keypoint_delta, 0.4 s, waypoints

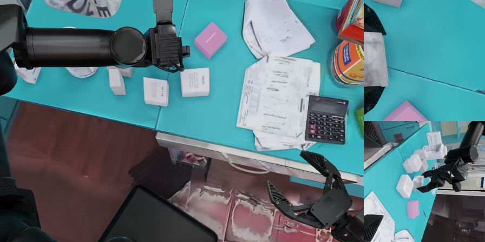R 227 667 71, -60 31 74, 78 0 63, 102. L -43 805 416, -3 93 37, 100 0 7, 79. Camera 845, 0 97 25, 100 0 0

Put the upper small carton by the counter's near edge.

R500500500497500497504500503 L477497499486499509497500491
